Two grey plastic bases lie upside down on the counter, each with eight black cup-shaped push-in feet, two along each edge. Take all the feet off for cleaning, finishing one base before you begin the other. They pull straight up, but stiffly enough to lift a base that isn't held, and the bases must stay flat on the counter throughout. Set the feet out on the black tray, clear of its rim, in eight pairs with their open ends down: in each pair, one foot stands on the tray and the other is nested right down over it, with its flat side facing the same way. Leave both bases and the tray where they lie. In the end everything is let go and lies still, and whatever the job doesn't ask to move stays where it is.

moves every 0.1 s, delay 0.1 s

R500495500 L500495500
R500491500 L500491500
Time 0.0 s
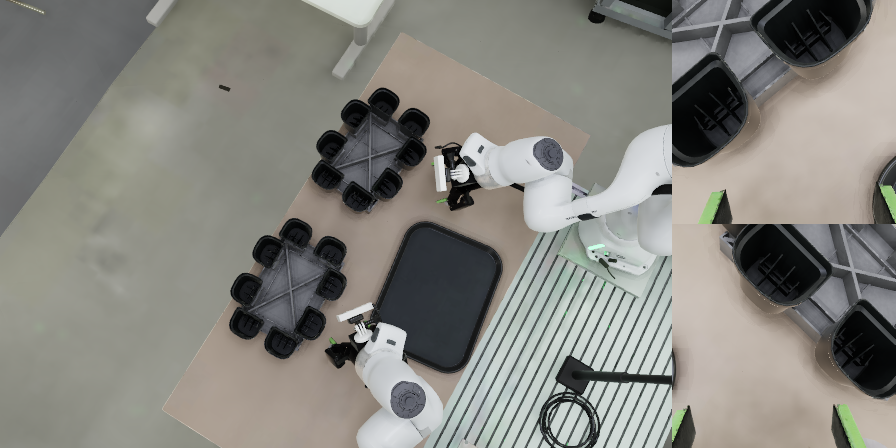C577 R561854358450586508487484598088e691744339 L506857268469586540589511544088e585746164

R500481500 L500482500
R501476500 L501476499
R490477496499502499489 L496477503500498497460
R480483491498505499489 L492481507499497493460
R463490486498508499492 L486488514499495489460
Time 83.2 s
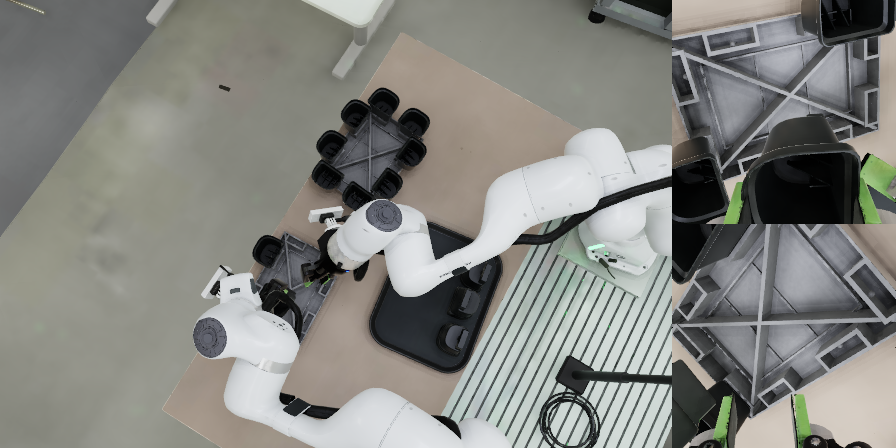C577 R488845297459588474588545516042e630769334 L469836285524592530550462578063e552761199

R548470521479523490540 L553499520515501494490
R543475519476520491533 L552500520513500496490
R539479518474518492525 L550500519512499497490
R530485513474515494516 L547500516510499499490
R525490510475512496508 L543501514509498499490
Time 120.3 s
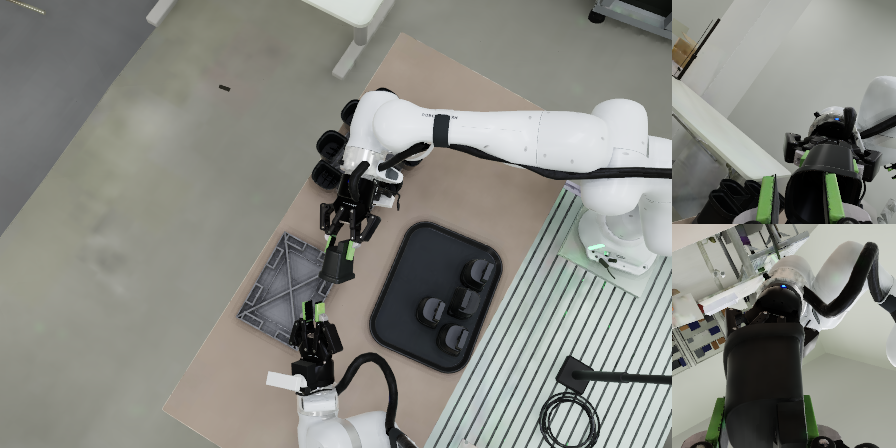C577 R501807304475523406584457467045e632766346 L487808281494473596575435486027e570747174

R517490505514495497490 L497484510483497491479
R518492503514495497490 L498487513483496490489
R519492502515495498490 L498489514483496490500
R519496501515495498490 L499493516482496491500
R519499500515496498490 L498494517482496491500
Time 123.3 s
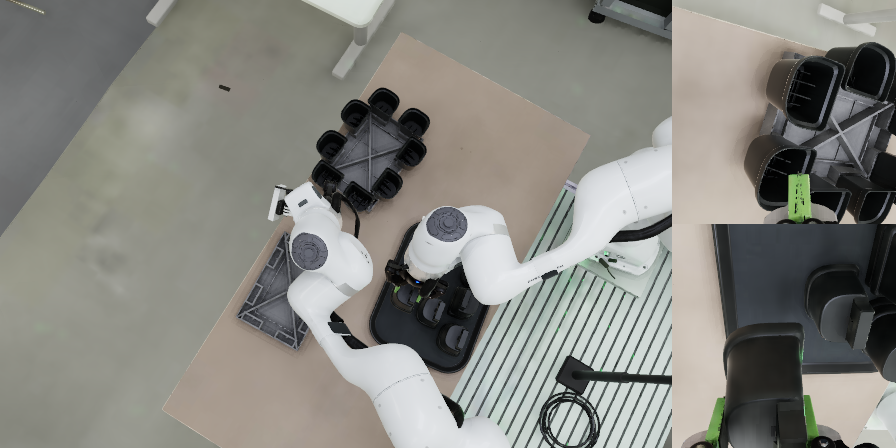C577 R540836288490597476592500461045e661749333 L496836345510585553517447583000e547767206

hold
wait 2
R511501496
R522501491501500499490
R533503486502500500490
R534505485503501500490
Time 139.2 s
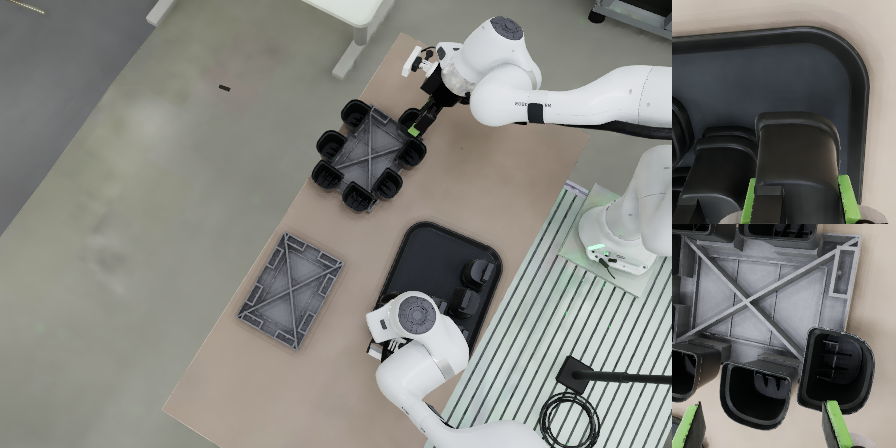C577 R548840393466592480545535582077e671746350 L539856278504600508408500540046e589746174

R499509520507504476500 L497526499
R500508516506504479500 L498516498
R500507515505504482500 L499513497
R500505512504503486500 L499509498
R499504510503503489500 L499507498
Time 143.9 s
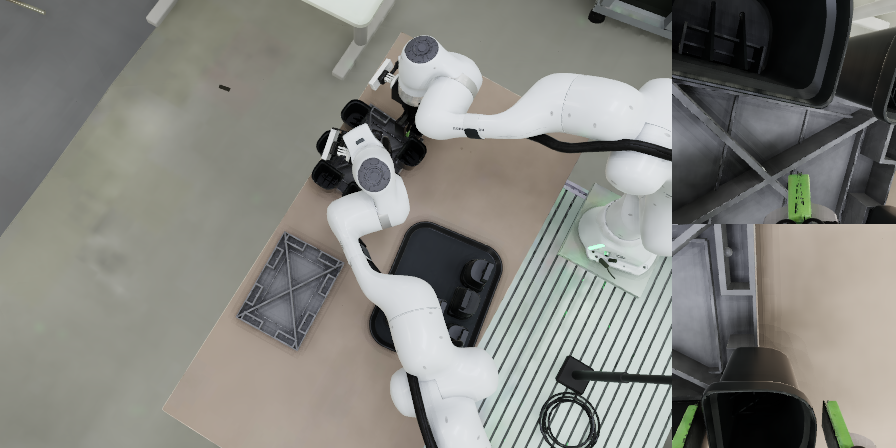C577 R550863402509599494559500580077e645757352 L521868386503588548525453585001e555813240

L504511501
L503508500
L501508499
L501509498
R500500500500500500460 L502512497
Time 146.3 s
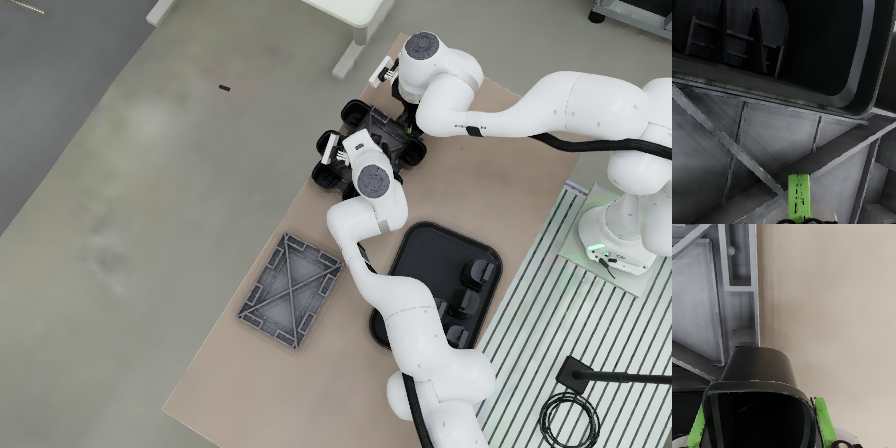C577 R550858402508599494559500581062e646756352 L521872386502587550525451584000e553812239

R502472499 L502508498
R501469500 L501497500
R499466496498499503490 L501486500
R497469493497497507490 L501474501
R495475487495496512490 L500469494498498495540
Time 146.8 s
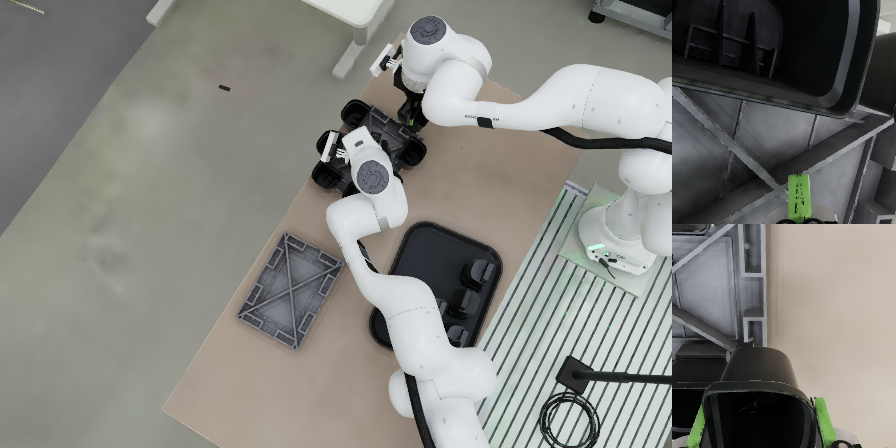C577 R549843401505600493558503581062e651753352 L521868386503587548525452584001e554813239

R493479482495495514490 L499471487497495490540
R491481478494494516490 L494472479497492484540
R490482477493494517490 L493471476496490481540
R489483476493494518490 L491472472495489477540e481480485
R489483476493494519490 L490472473496487475538
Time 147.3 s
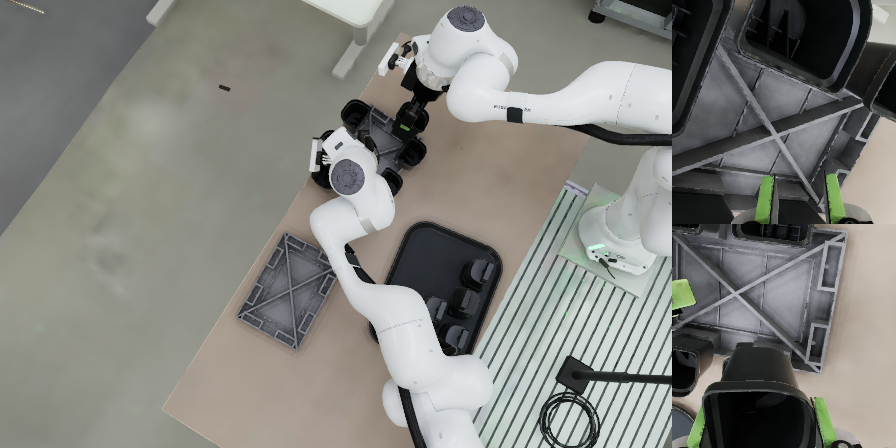C577 R543831390476595480544529585062e664748350 L517850376520587545496455589043e548805234

R488483474492493520490 L489474475497487472528
R488484473492492520490 L489474475497488471518
R488484473492493521490 L497474477497492474509
R486484471492493522490 L505474481497494478500
R487486471492492522490 L511473480497494479500
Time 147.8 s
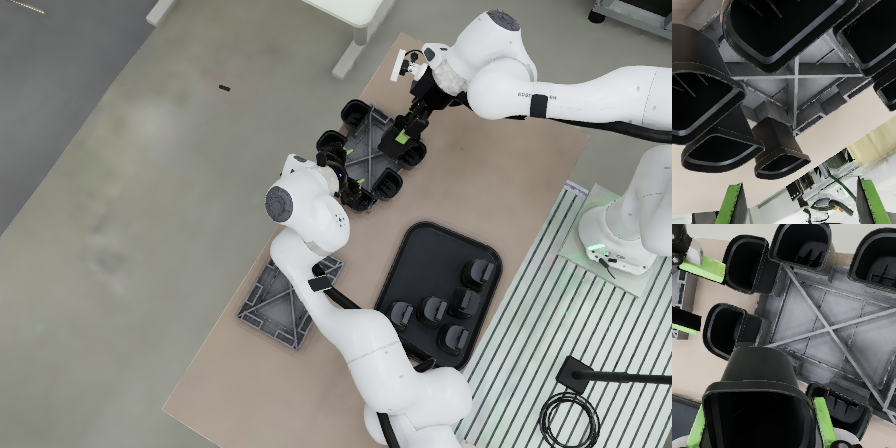C577 R536823378450579465520550584062e673745349 L512837365547574548461469587071e539801227

R487487473491492522490 L507473476496493478500
R487488473491493522490 L502478471496492476500
R487489473492493522490 L500479473496491475500
R488490472492493522490 L500482474496490475500
R487491473492493522490 L498482474496490475500
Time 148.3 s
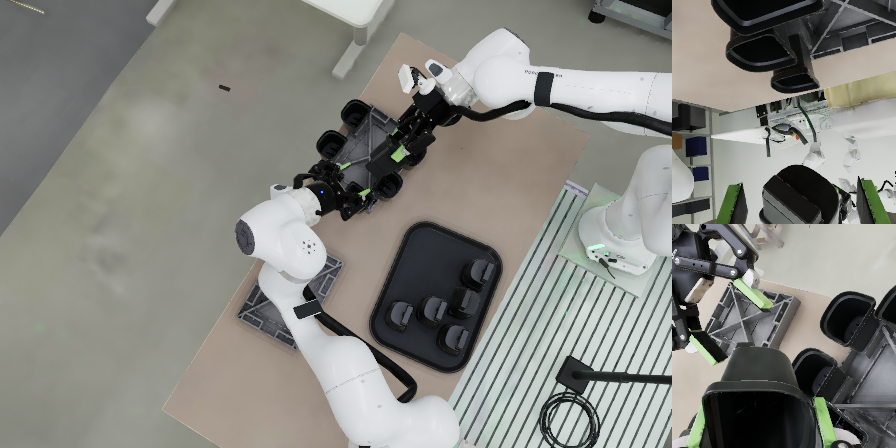C577 R529816364431549447486563576062e674745348 L513823352567553553440497580071e530790213

R488495475492493521490 L496485474496490475500
R488496476492493520490 L495488475496489476500
R489498477493493518490 L495492476496489477500
R489500478493494518490 L496494476496490478500
R490503480494495516490 L495497478497491480500
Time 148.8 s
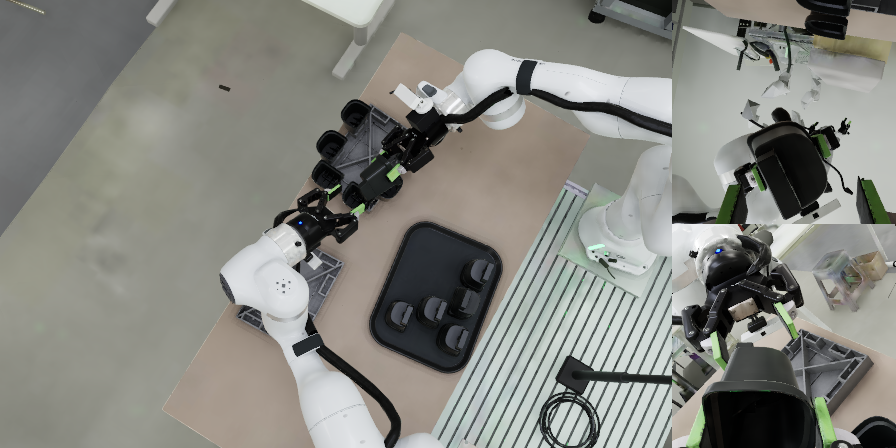C577 R523814351427515433455562564062e666747349 L509816339573526563431532565071e526780197

R490505482494495516490 L494500480498491481500e503485480
R493506486495495513490 L499502486498492484500e505487486
R494506489496496511490 L502504491498494488500
R497503494498498505490 L511504507499497494500
R499498497 L518503518
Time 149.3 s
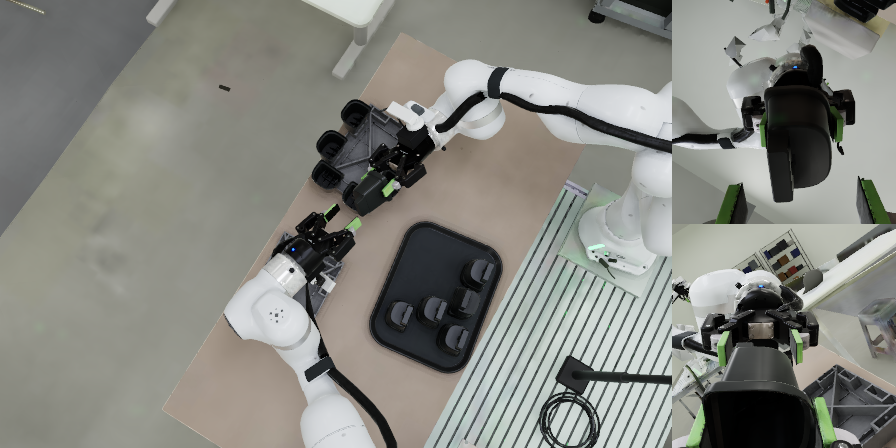C577 R520818344431493427437554555062e654752350 L508816331569509572436553555071e526775188

R500496500 L521502524
R501498500 L517502520
R501500499 L508502511501500500460
R501499499 L505502507501500500460
L502501504500500499460
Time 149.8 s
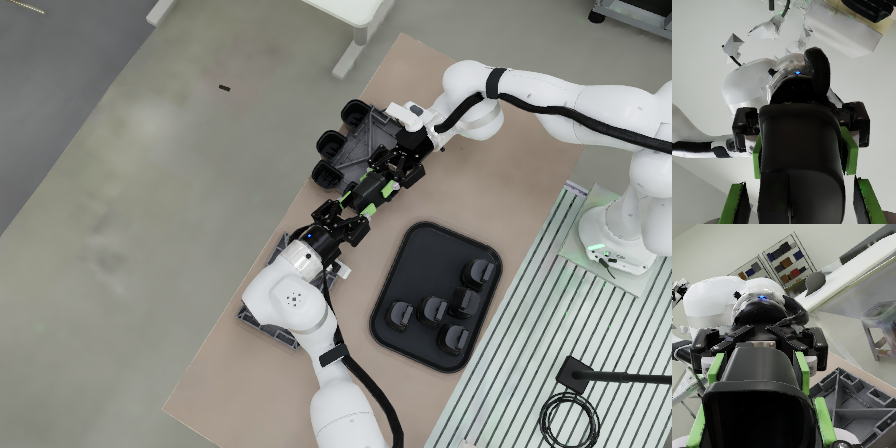C577 R519818343432493427436554554062e653752350 L516817339569509572436554555062e527775192

L501501502500500499460
L500500501501500500460
L500500501501500500460
L500500501501500500460
hold
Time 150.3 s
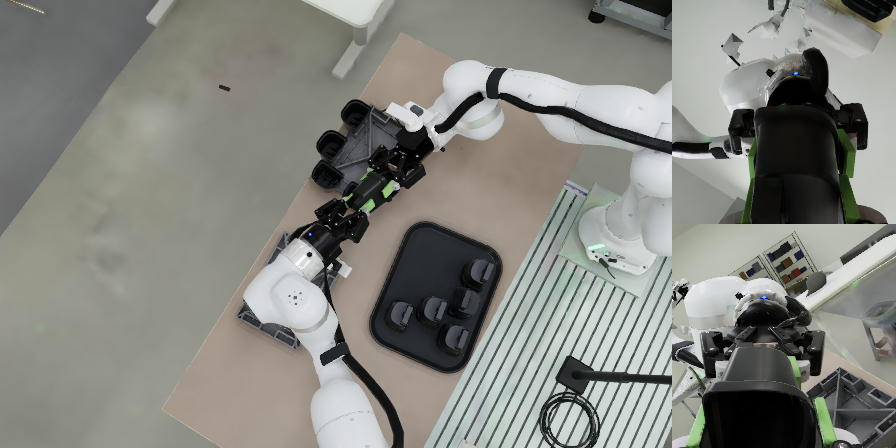C577 R519817343432493427436554554062e653752350 L516817340569509572436554554046e527775192

R500500500500500500515
R501500500500500500515
R502500501500500500515 L500500500
R504501503500500500508 L499500499
R509502509 L494499494
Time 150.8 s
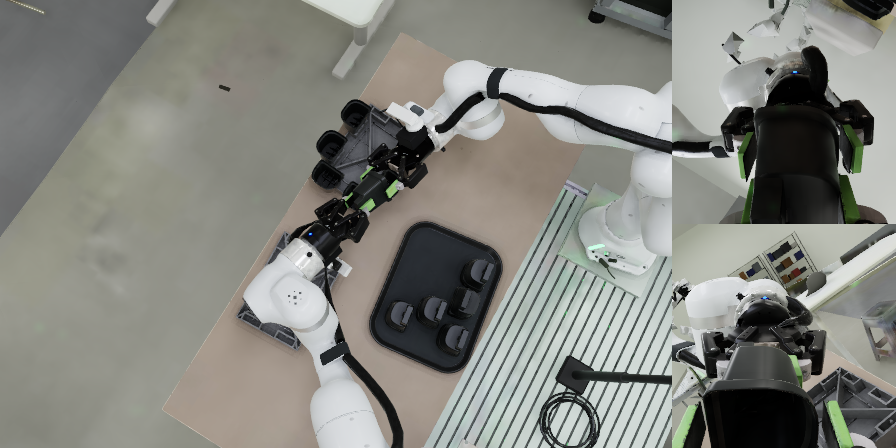C577 R520817343432493427436555554077e654752350 L516817340569508572436553555046e527776192

R514503513 L490498490
R517505517502502495500 L489501484495502504490
R516508517505504490500 L493505482490504509490
R514508518508507483460 L496507480485505514490
R513510519508507479460 L498510479483505517490
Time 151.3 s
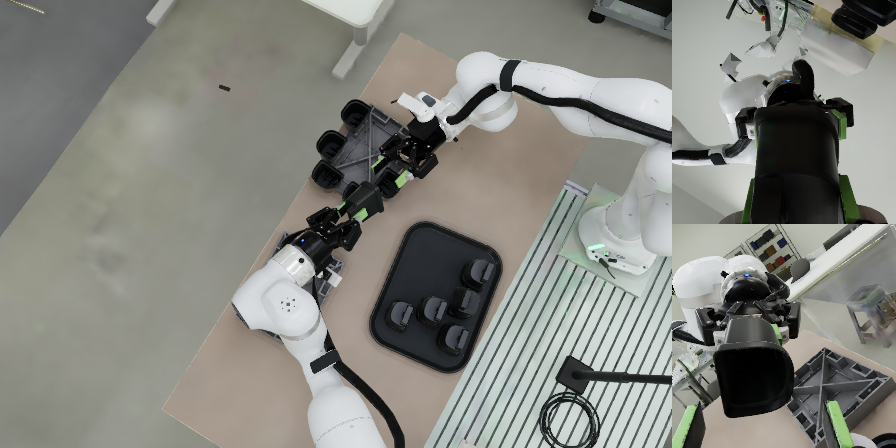C577 R526820351428503430445559559075e660749351 L512818334570520569433552553046e529773191

R511514521510508475460 L500515474481505520490
R509517522510508473460 L501515471480506522490
R505518524511508470460 L504516467478505524490
R503519524511507469460 L505517465478505525490
R499522527511506468463 L507518461480504526490
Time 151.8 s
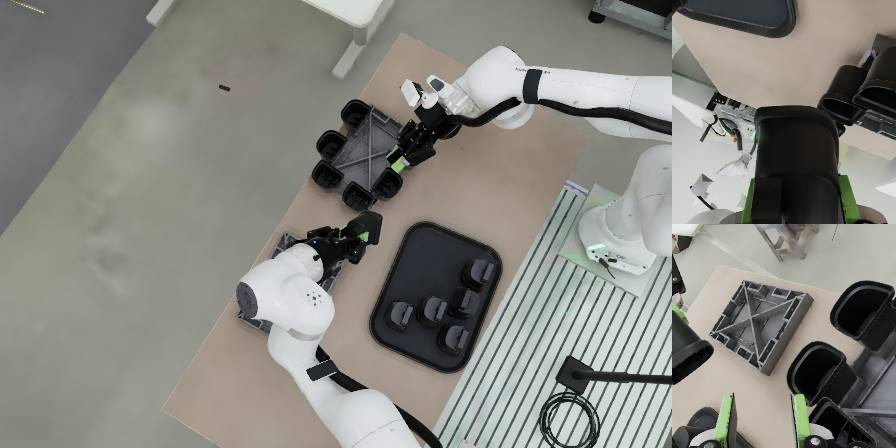C577 R532828363432548445485564575033e670746349 L513825320559566547420540544046e542762191

R497523527510505468472 L508518459481504525490
R493524529509504469481 L509517458483502525490
R492522529508503470490 L510516460484502524490
R491520527506501474500 L510514462488501522490
R490518525505501476500 L509512463490501520490
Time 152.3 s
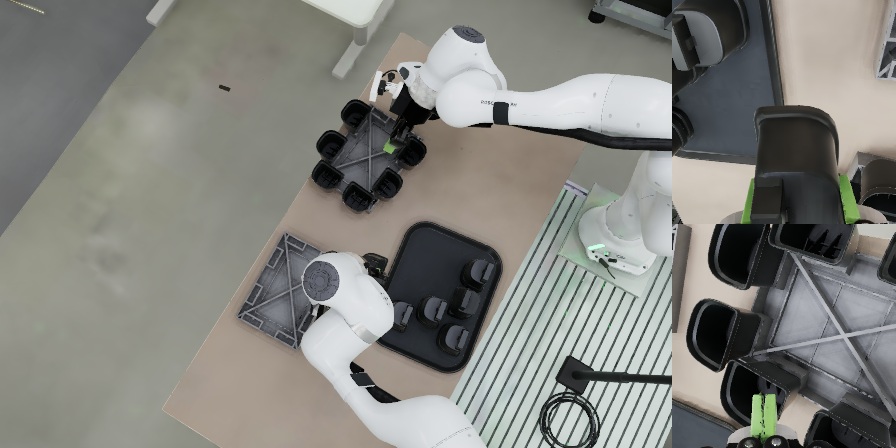C577 R530840376465585461523548584000e657751350 L518833300524595518410515540046e564751186

R490514520503501481500 L507510469493501516490
R492511517502500485500 L508508474494501513490
R495505509500499493500 L503505487497500506490
R498501505 L499503495
L497501501
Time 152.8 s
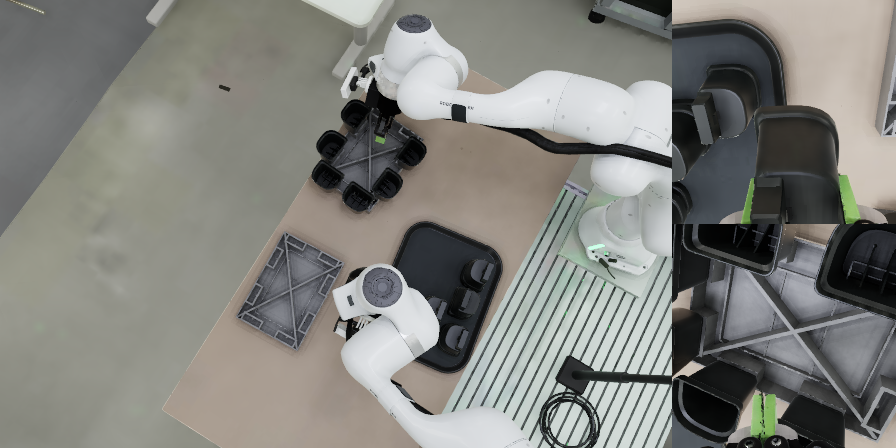C577 R526846384488593464534537586000e640761353 L522836288504600508409500541046e581747181

L498500500
hold
L499499498
hold
hold
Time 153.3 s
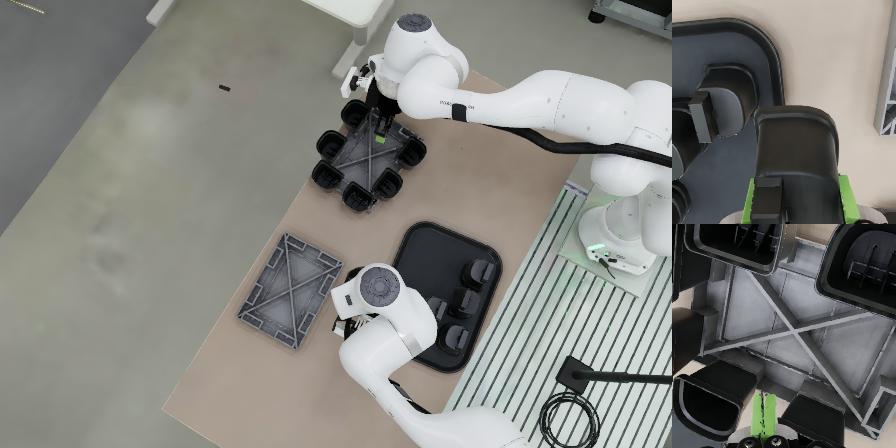C577 R527846384488593464534538586000e640761353 L521836288504600508409501541046e580747181

hold
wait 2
L511501495
L521502490
L533504485500500501490
L535505484
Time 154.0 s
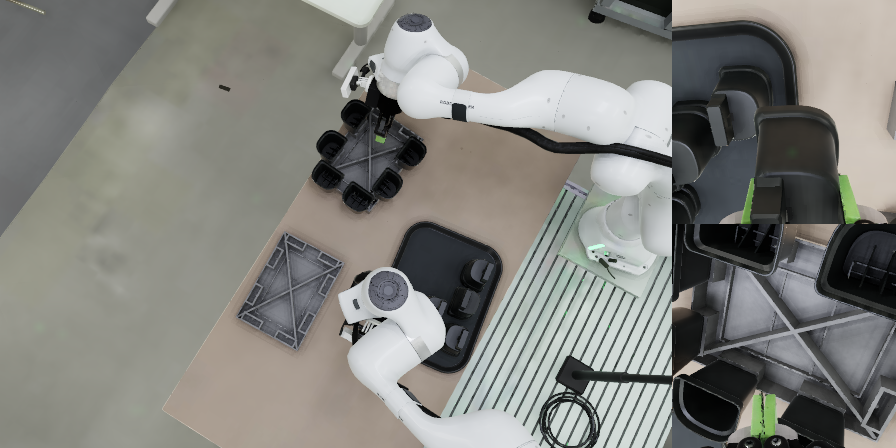C577 R527846384488593464534538586000e640761353 L526837285504600507409501541046e585747179

L532511485
L527514487
L514521494
L505525499
L499526503
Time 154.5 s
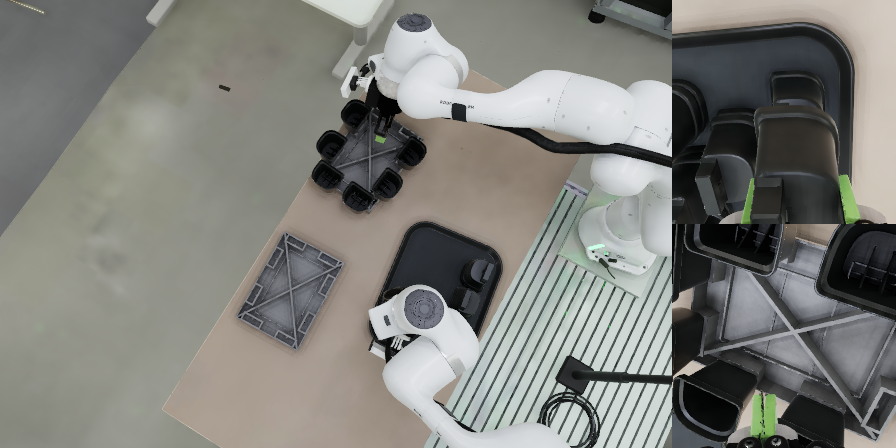C577 R526846384488593464534538586000e640761353 L539844278503600507409500541046e598747174

L499524503
L500520502
L500519501
L499518501
L499517502
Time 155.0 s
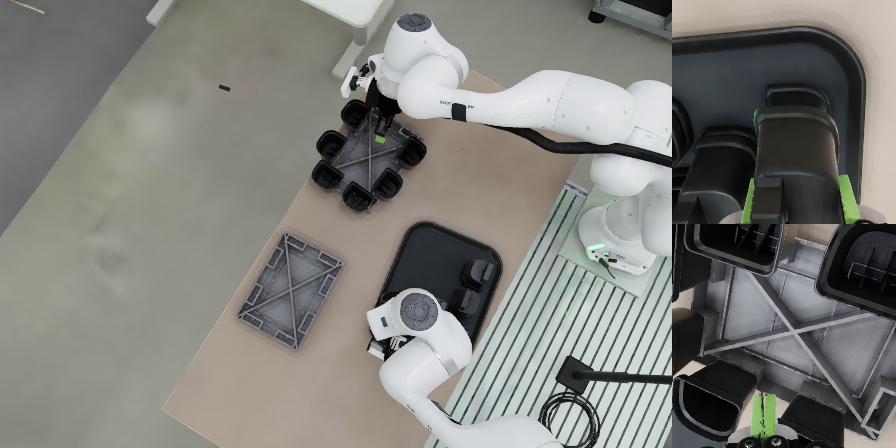C577 R526846384488593464534538586000e640761353 L539855278503600507409500541046e594747177

L500515502
L500513502
L500511501
L500510501
L500506502
